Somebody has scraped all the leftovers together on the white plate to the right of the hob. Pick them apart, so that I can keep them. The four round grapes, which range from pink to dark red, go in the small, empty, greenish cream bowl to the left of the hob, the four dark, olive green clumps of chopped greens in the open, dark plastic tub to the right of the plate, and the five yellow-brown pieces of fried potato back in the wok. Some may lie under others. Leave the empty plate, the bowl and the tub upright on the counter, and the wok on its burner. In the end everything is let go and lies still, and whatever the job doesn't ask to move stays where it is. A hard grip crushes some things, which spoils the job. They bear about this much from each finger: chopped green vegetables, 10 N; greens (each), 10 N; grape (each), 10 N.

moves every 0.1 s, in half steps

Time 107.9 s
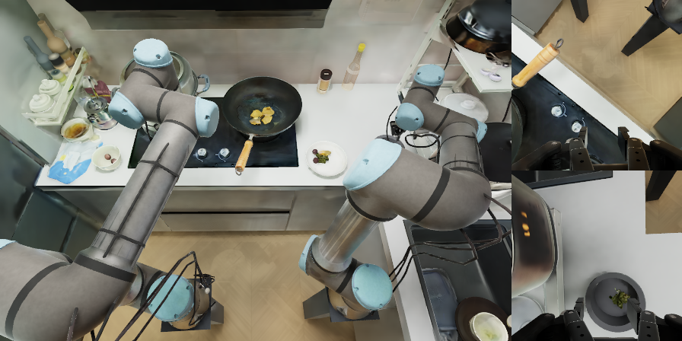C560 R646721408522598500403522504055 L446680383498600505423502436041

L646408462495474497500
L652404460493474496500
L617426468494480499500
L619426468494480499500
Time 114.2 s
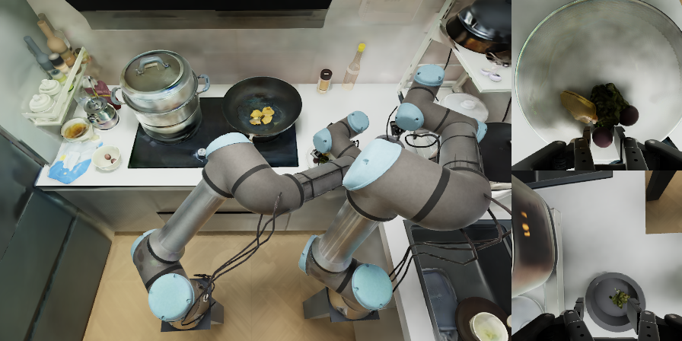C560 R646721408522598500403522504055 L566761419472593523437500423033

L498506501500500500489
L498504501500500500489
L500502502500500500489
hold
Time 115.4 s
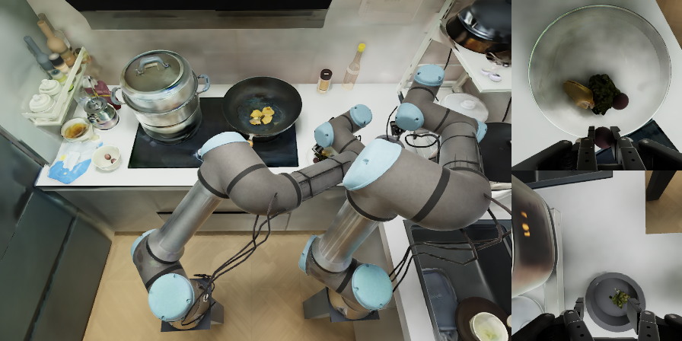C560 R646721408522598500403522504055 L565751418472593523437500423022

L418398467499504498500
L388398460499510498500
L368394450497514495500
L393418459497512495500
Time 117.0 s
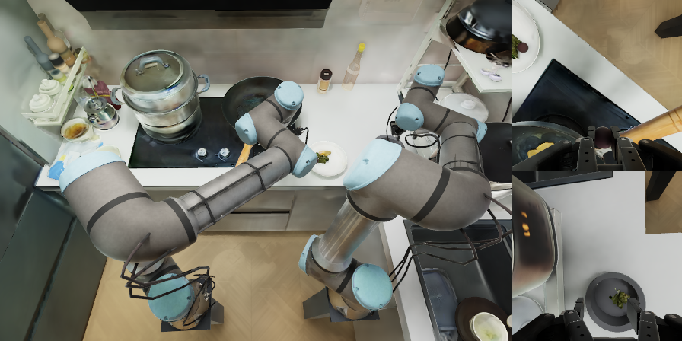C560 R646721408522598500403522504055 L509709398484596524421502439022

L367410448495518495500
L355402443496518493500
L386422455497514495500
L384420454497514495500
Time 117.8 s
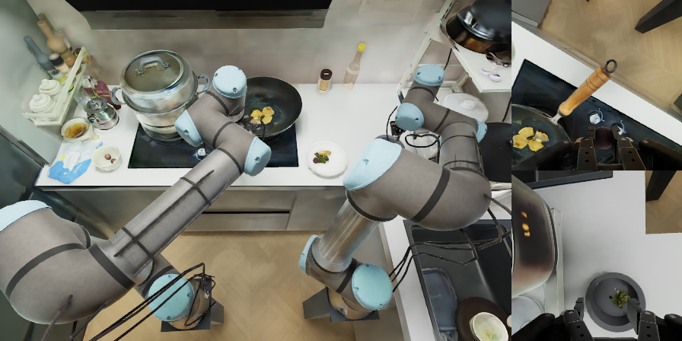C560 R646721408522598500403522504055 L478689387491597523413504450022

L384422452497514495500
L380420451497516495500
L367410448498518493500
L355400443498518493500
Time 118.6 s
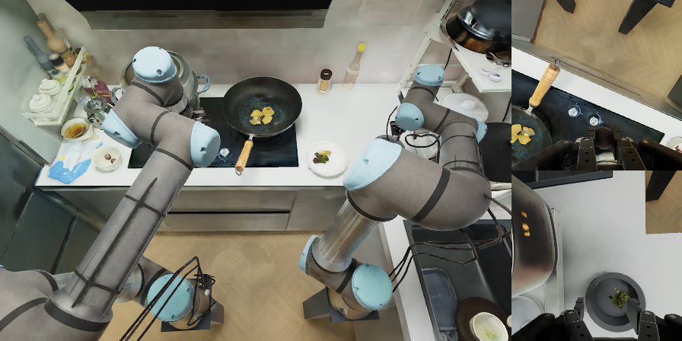C560 R646721408522598500403522504055 L449670376498598521408506461022

L468474486
L484484492
L493490494
L497494497
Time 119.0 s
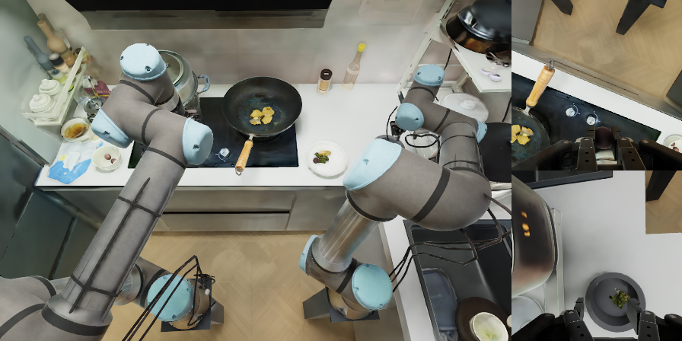C560 R646721408522598500403522504055 L446668375498598520407506463022

L499496498
hold
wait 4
L497506512
L477526544
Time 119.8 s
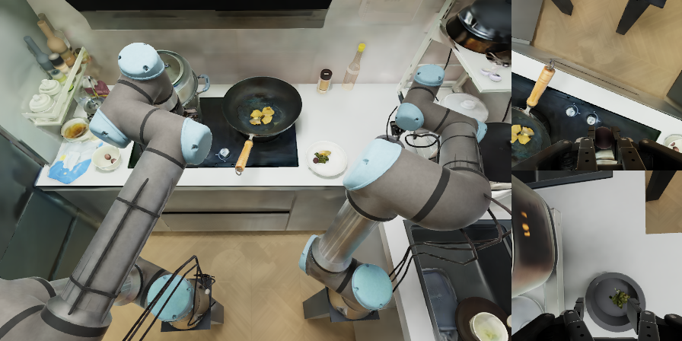C560 R646721408522598500403522504055 L446668375499598521407507463022

L445556589
L393596640496500499500
L332642678
L350624648
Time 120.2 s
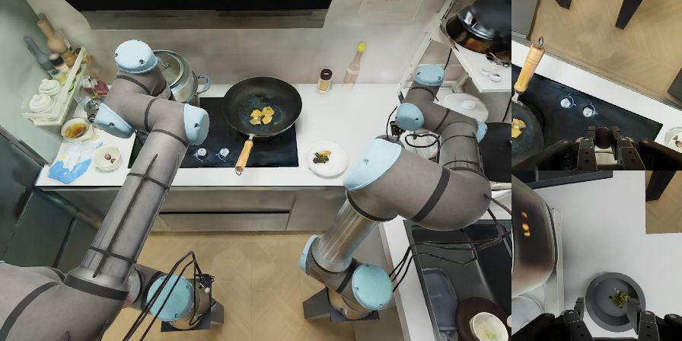C560 R646721408522598500403522504055 L436677390499598520408507462022

L292660656
L337624610
L272666612
L320630579
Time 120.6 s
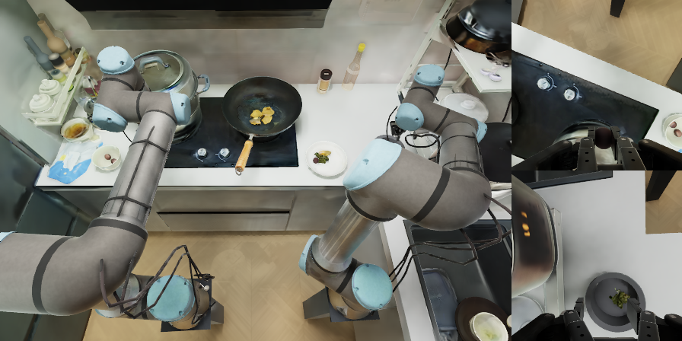C560 R646721408522598500403522504055 L414694406499598519408507462022

L253674574
L306638548
L248680534
L304640517
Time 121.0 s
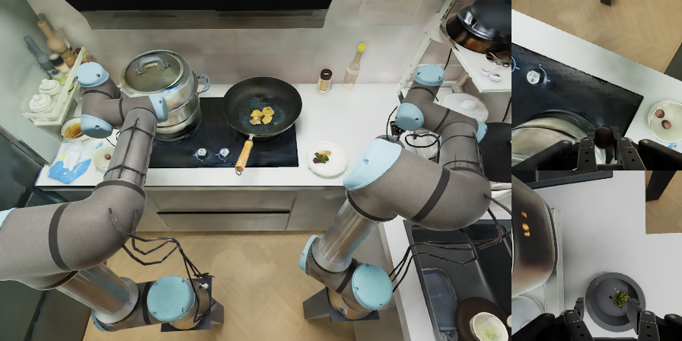C560 R646721408522598500403522504055 L388713413499598519408507462022

L260672496502502500500
L317632489
L293652471
L298652458
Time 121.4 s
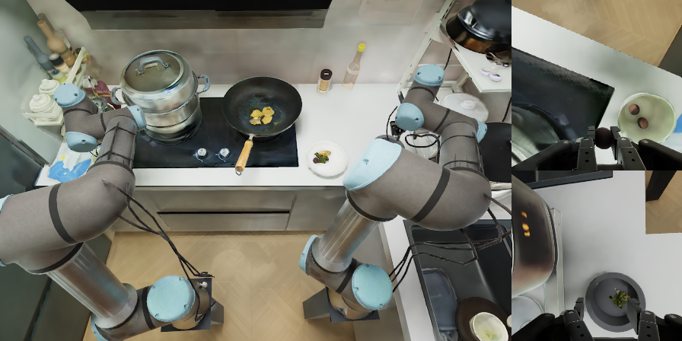C560 R646721408522598500403522504055 L363731412499598520407507463022

L342620463
L373598464502500500500
L420564474
L452538484
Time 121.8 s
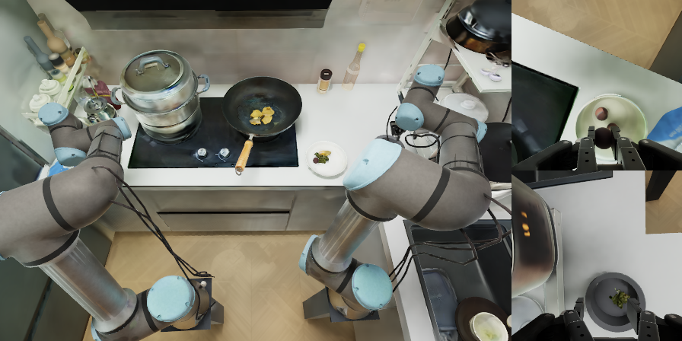C560 R646721408522598500403522504055 L346743408499598520407507463022

L474522489
L487512493
L495508497
L499506498
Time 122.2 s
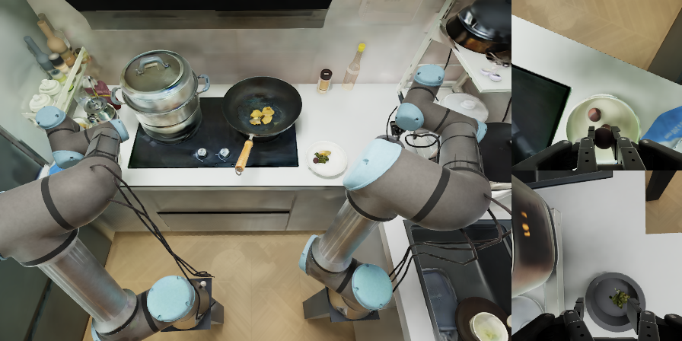C560 R646721408522598500403522504055 L344745407499598521407507463022

L499506498
L500504498
hold
hold
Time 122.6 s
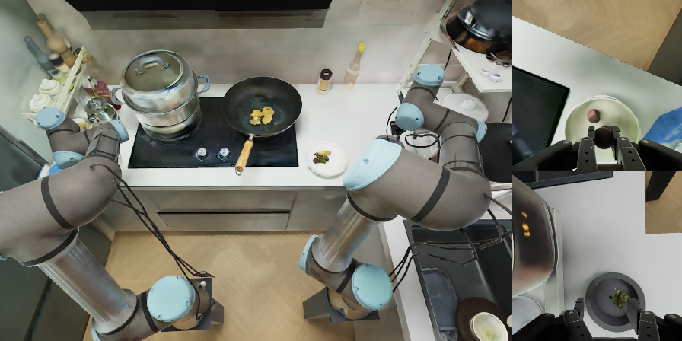C560 R646721408522598500403522504055 L344745407499598521407507463022

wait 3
L502508509
L502518515
L502526523
L501532527
L501534529
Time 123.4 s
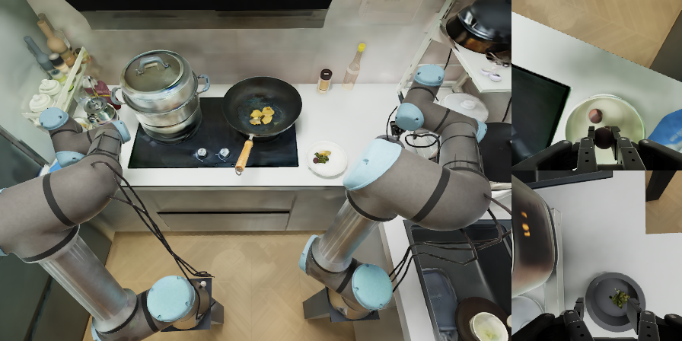C560 R646721408522598500403522504055 L344748409499598520407507463022

L501536529
L500538531
L502538532
L502538532
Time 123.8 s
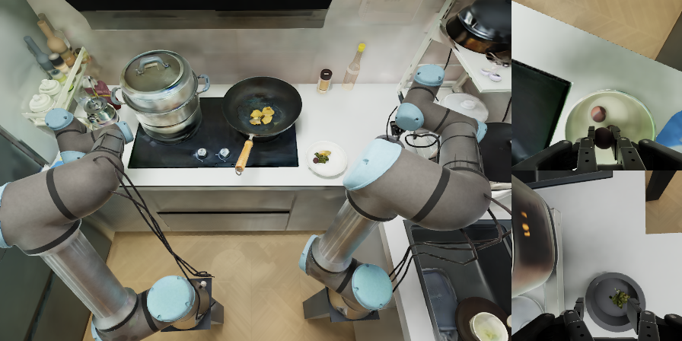C560 R646721408522598500403522504055 L344753412499598520407507463022

L502538532
L500534525
L500530518
L499524512500500500511
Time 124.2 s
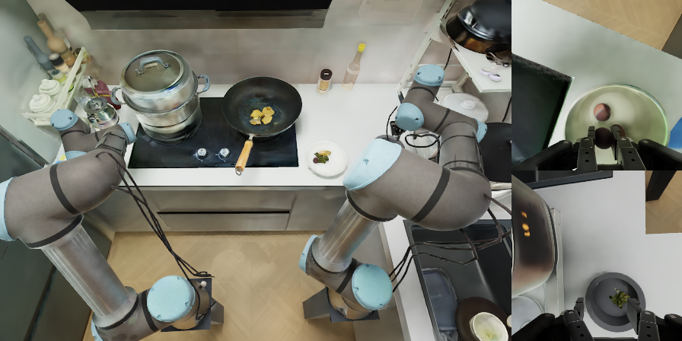C560 R646721408522598500403522504055 L345757415499598520407507463022

L500518508500500500511
L499510506500500500511
L499502504500500500511
L500454494500500500506
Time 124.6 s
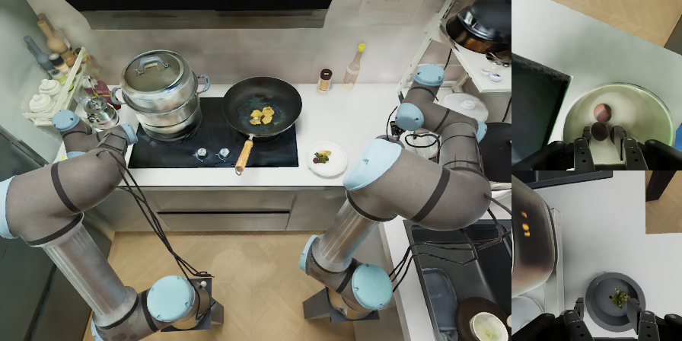C560 R646721408522598500403522504055 L345759416499598520407507463033

L500408484
L524374477
L546354474
L582360467500490500509
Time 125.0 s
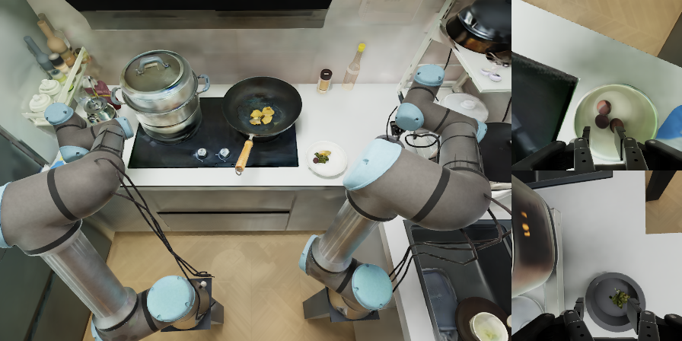C560 R646721408522598500403522504055 L347746414500598520407507463033

L614372463498478500509
L634382457497468497509
L610414466497472497509
L616418463497468497505
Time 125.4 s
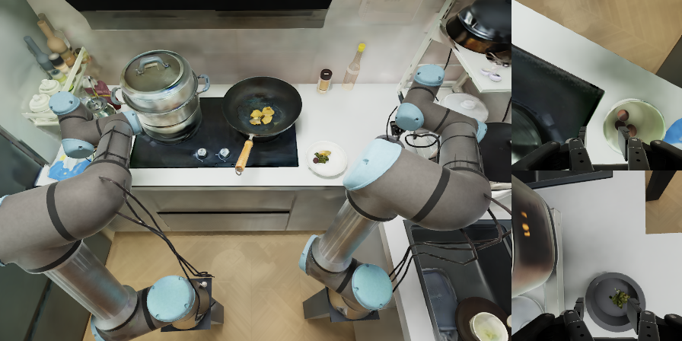C560 R646721408522598500403522504055 L361732409498598519412508454042

L621418462495466497500
L634410457495462497500
L647404456495460497500
L614424465495468497500
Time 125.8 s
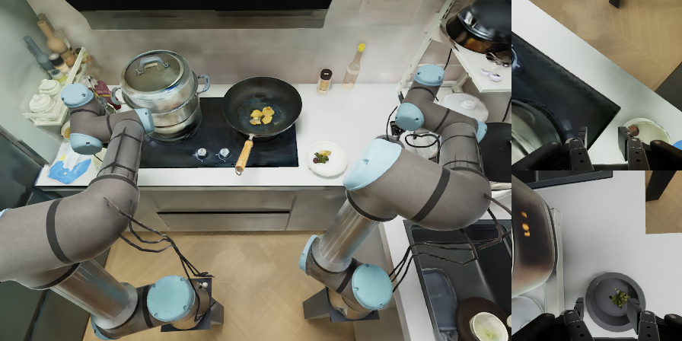C560 R646721408522598500403522504055 L377722405497599517420508441042

L618422464495468497500
L623420463495466497500
L636412458495462497500
L647404454495458497500
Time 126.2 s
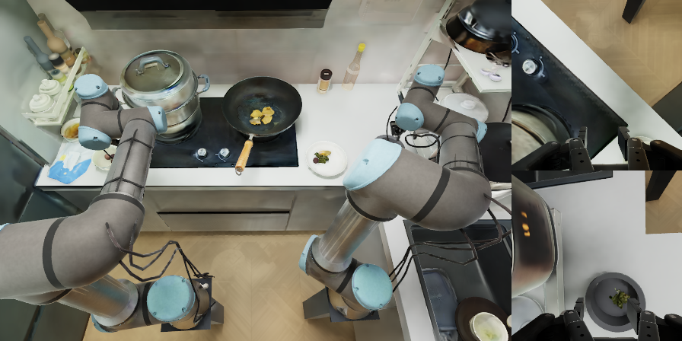C560 R646721408522598500403522504055 L392713401497599514429508430042

L614426463497468497500
L616424463495466497500
L621422462495466497500
L634412459495462497500
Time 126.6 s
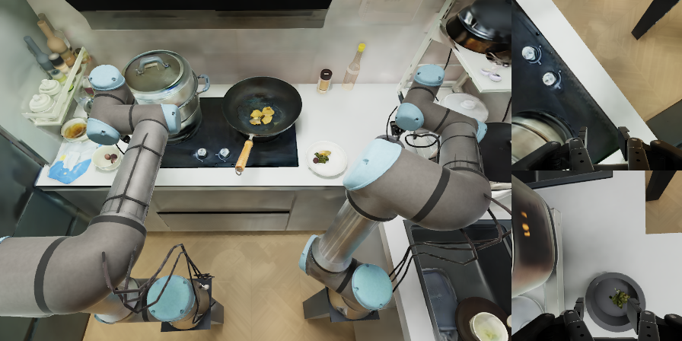C560 R646721408522598500403522504055 L407703396497599511440507420042

L647402456495460497500
L614422465497468497500
L618420464497468497500
L623418463497466497500
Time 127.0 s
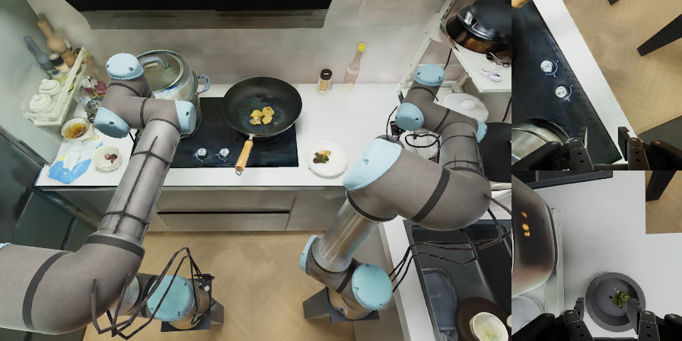C560 R646721408522598500403522504055 L422693391497600508453506412042

L636410460495462497500
L647402456495458497500
L614422465495468497500
L618420464495466497500
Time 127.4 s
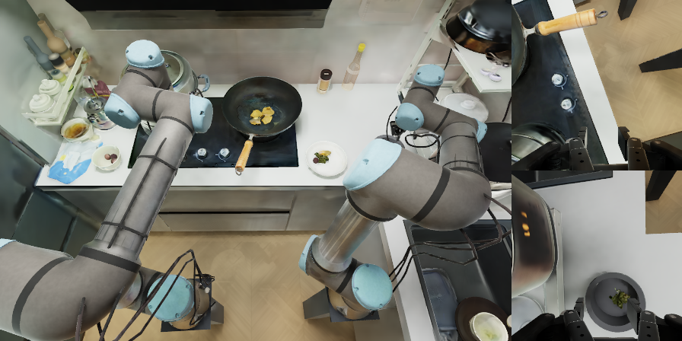C560 R646721408522598500403522504055 L438683387497600505467504406042

L623418463495466497500
L636410460495462495500
L649402455495458495500
L616422465497468497500
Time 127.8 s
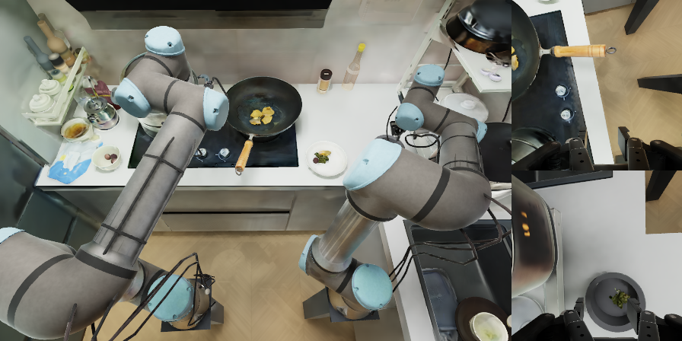C560 R646721408522598500403522504055 L454673382498600503482502402042

L619420462497466497500
L623418463497466497500
L636410458495462497500
L609428468495470497500
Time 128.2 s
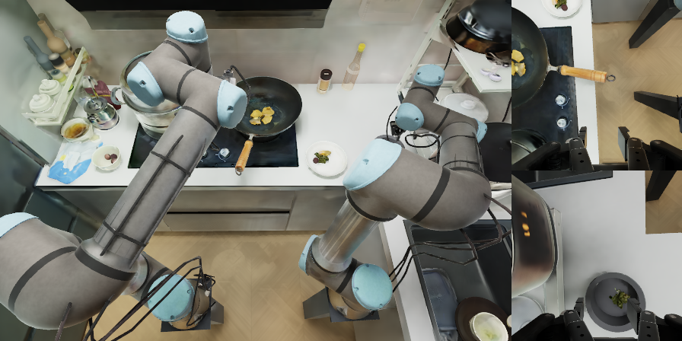C560 R646721408522598500403522504055 L469664378499600501496501400042

L578448476497478497500
L545470486499488498500
L522484493500494498500
L511492497
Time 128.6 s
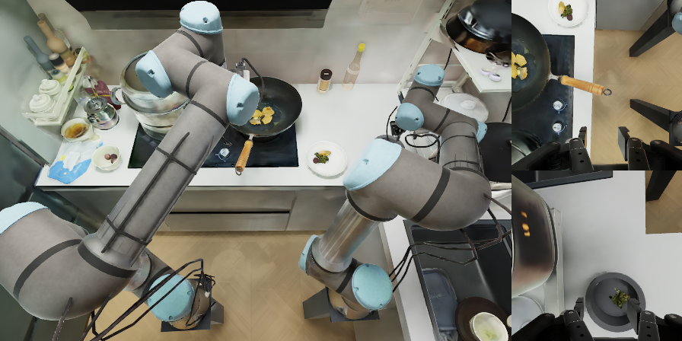C560 R646721408522598500403522504055 L476659376500600500503500400042

L505496497
hold
hold
hold
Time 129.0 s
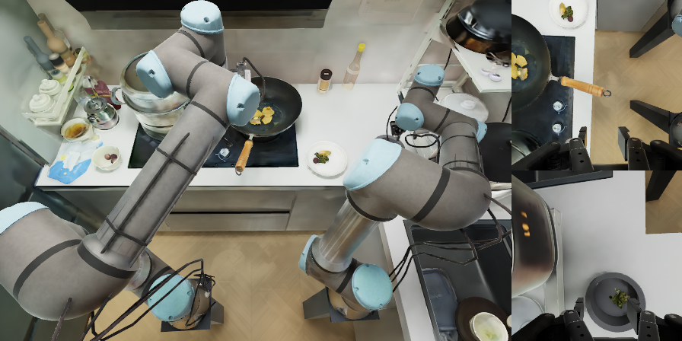C560 R646721408522598500403522504055 L476658375500600500504500400042

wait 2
L513510514
L553538544500496502500
L612584588498490501500
L684640629498484501500
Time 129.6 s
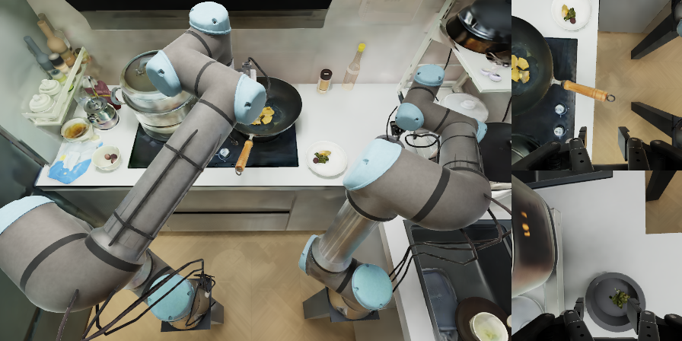C560 R646721408522598500403522504055 L482662380500600500505500400042

L663624613500486500500
L711676629500484500500
L662638594500488500500
L709694604500484500500
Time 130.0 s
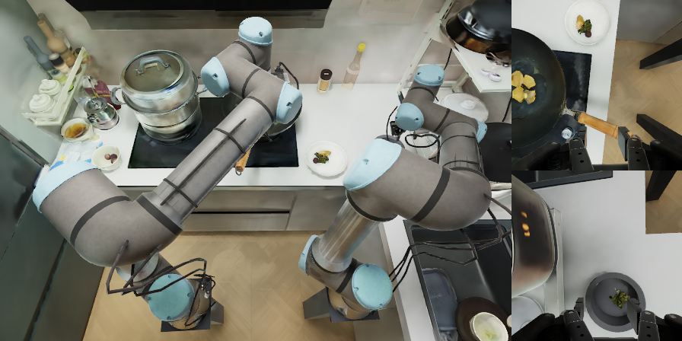C560 R646721408522598500403522504055 L504680395500600500511500401042

L662654576500486500500
L709714579500482500500
L661670557500486500500
L699728552500482500500
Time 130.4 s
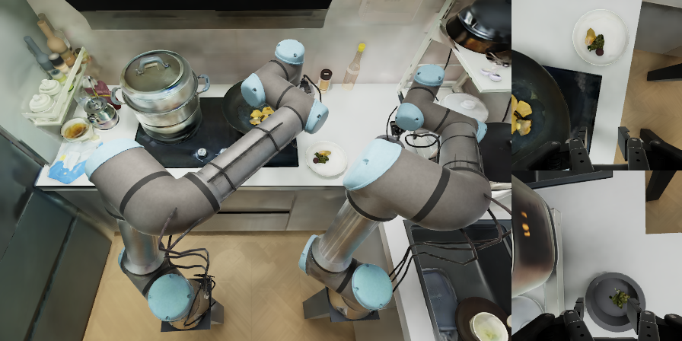C560 R646721408522598500403522504055 L527702404500600500518500402042

L652678536500486500500
L677724528500484500500
L632672517500488502500
L645702507500486502500
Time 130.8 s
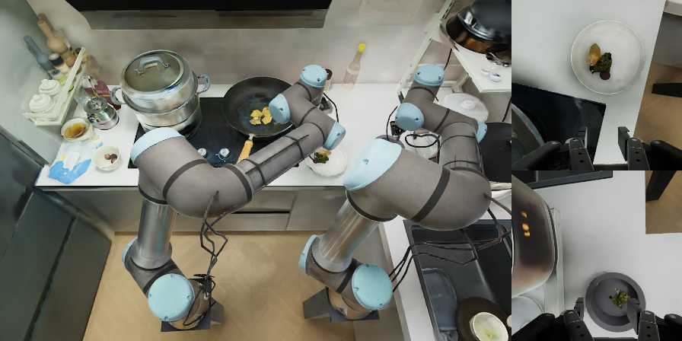C560 R646721408522598500403522504055 L546725408500600500524500403042

L636702499500488502500
L614680496500488500500
L582632494500492500500
L549584496
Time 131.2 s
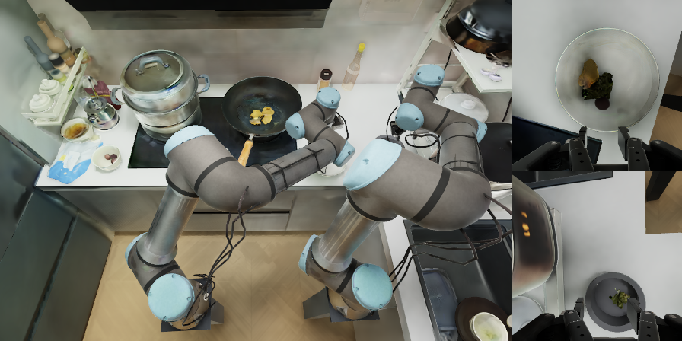C560 R646721408522598500403522504055 L560746408500600500528500404042

L526546496
L513524497
L506514500
L504508499
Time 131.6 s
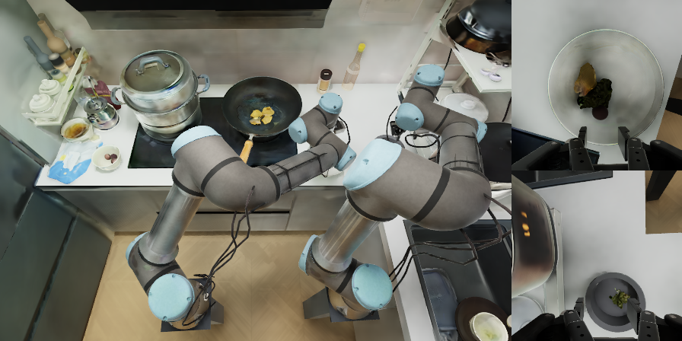C560 R646721408522598500403522504055 L562750407500600500529500404042

L500502500
hold
L498496500
L498496500
L498496500
L498496501
L500496502
L500496502
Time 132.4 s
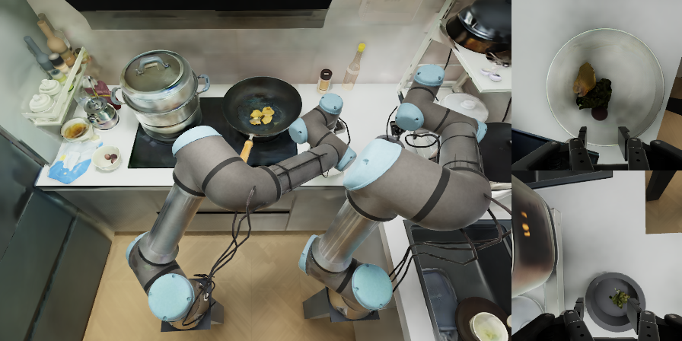C560 R646721408522598500403522504055 L562751407500600500529500404042

hold
hold
hold
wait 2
L508508502500500506492
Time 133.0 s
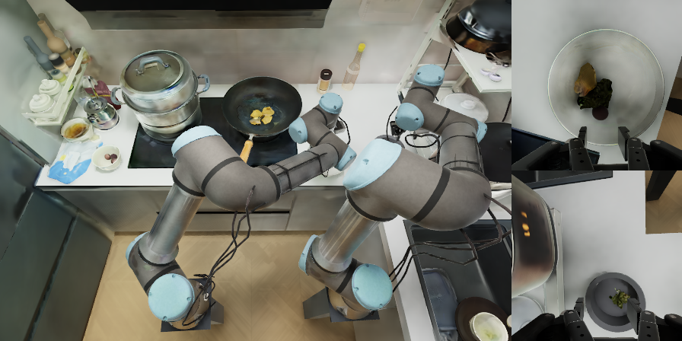C560 R646721408522598500403522504055 L562750408500600500529500404042

L516514504499500512492
L521522505500500518492
L526530504498502524490
L521534505498502526495
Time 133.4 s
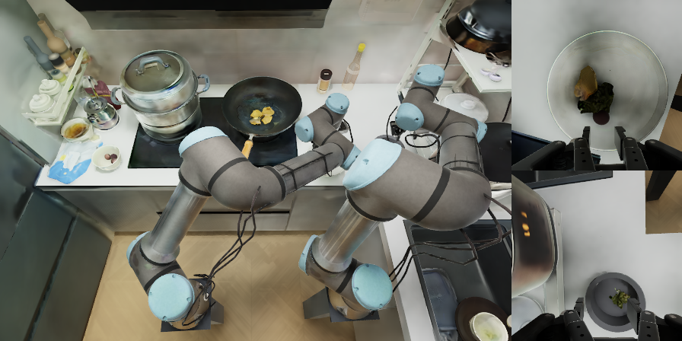C560 R646721408522598500403522504055 L565752408494600500529501404033

L517538504498502526500
L510542502497502520500
L504546501499502514500
L500548500500500508500
